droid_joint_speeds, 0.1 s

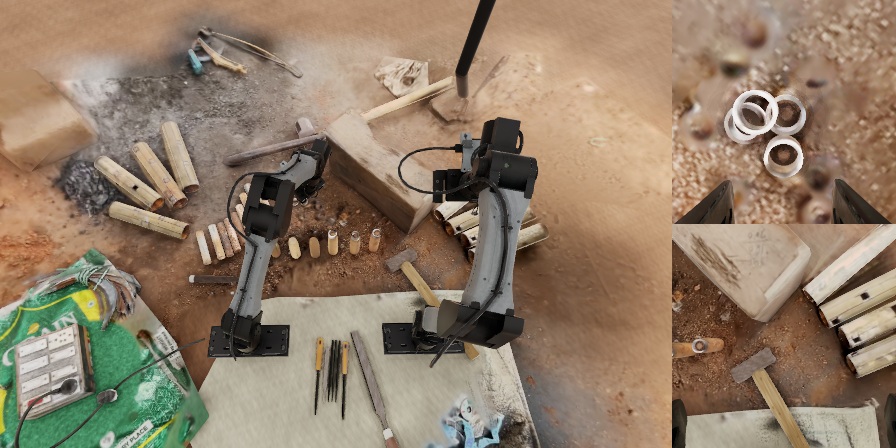R joints -14 76 98 -85 -5 -10, 268 -280 403, 45 -2 -89, -3 -100 0, 98. L joints -20 143 110 -50 -16 -63, 484 102 61, 20 22 -95, 69 -72 -2, 48. Camera -158 -1 1064, 46 0 -89, -2 -100 0

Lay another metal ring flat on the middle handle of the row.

[0.00, 0.00, 0.00, 0.00, 0.00, 0.00, 0.00, -0.02, 0.05, -0.26, 0.41, 0.03, 0.02, 0.52]
